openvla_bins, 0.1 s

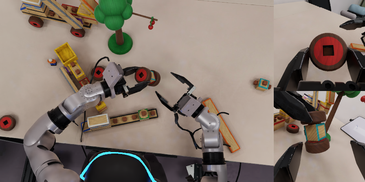R 88 -20 831, -75 -64 19, 62 -77 -17, 68. L 15 -47 824, 89 -35 29, 45 80 -41, 51. Camera 917, 0 -27 -96

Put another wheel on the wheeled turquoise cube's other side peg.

122 127 120 124 134 114 156 126 130 129 140 125 134 33
